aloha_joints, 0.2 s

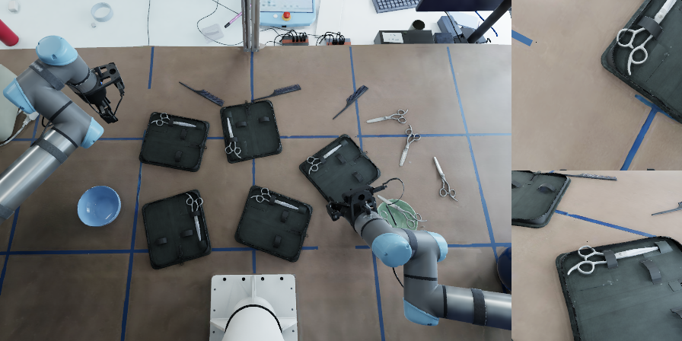R joints 10 -92 110 -51 58 61, 359 -292 60, 62 13 -77, 30 -95 8, 72. L joints -62 -119 -75 -103 -129 25, 654 468 111, 0 0 -100, -90 -43 0, 72. Camera 149 1 1041, 29 -1 -96, -3 -100 1
[-1.083, -2.074, -1.305, -1.801, -2.243, 0.442, 0.82, 0.173, -1.610, 1.925, -0.886, 1.018, 1.063, 0.82]

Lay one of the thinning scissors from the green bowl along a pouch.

[-1.083, -2.074, -1.305, -1.801, -2.243, 0.442, 0.82, 0.264, -1.643, 2.174, -1.233, 1.332, 0.816, 0.81]
